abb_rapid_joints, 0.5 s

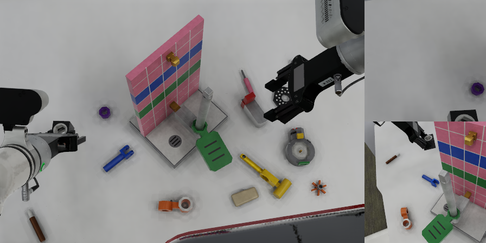R joints 58 61 -163 -74 -36 -46 111, 346 -129 216, 0 57 -82, 94 -28 -20, 49. L joints -36 -78 154 94 -22 -41 290, 384 229 95, 49 -11 -87, -19 -98 2, 30. Camera 100 55 831, 35 -6 -93, -16 -99 0
T_ROB_R: MoveAbsJ [58.4,61.0,-163.0,-74.1,-35.7,-46.3,111.4], vmax, fine, tool0;
T_ROB_R: g_MoveTo 49.3;
T_ROB_L: MoveAbsJ [-35.8,-78.4,154.0,93.5,-21.5,-41.4,289.5], vmax, fine, tool0;
T_ROB_L: g_MoveTo 29.9;

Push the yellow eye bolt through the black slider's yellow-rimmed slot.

T_ROB_R: MoveAbsJ [58.7,59.5,-161.8,-79.7,-44.0,-44.1,122.8], vmax, fine, tool0;
T_ROB_R: g_MoveTo 50.1;
T_ROB_L: MoveAbsJ [-36.3,-73.4,153.3,102.2,-23.9,-43.7,289.6], vmax, fine, tool0;
T_ROB_L: g_MoveTo 0.0;
